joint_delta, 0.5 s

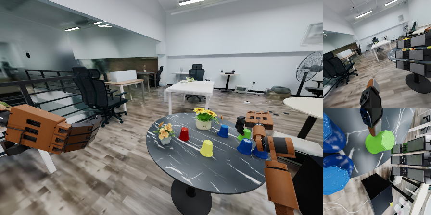R joints 136 -82 -76 -82 -35 37 12, 714 -578 63, 0 0 -100, -5 100 0, 61, tips -133 -47 136, -161 -117 133, -139 -147 130, -116 -173 118. L joints -136 -39 -102 100 -125 -112 -67, 492 404 242, 94 27 -19, 32 -90 29, 87, tips -133 50 136, -179 148 125, -153 175 125, -127 201 113. Torso joints 299. Base. Camera 75 0 515, 92 1 -38, 1 -100 -1

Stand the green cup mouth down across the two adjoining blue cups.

R502505502511501492505479t501496497i510509495m523520497r522520498 L500500500500500500500499t500500500i499500500m500500500r500500500
